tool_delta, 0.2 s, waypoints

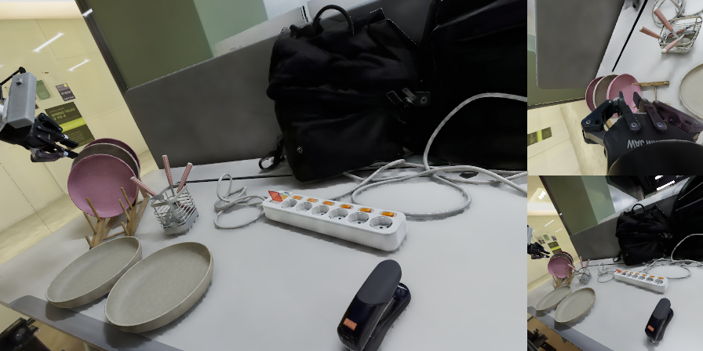R -553 71 702, 18 70 69, 10 68 -72, 29. Camera 356, -11 38 92, 96 29 0

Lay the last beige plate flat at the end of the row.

R456460517513494481501
